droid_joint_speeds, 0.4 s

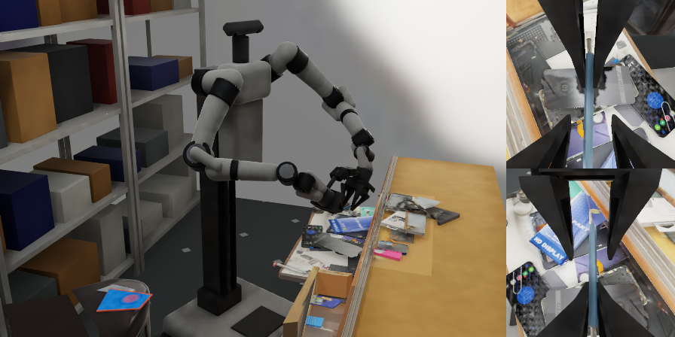R joints -7 40 -24 -113 0 22 -60, 489 -40 144, 10 76 -64, 99 -12 1, 7. L joints -36 37 -52 -93 6 16 -56, 493 8 139, -6 -63 -77, -99 11 -1, 38. Torso joints 637. Base. Camera 1297 -1430 862, -61 72 -34, 76 65 0

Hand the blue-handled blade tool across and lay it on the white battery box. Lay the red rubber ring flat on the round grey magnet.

[0.00, 0.00, 0.00, 0.00, 0.00, 0.00, -0.02, 1.00, 0.00, 0.00, 0.00, 0.00, -0.01, 0.00, 0.01, 1.00, 0.000, 0.000, 0.000, 0.000]
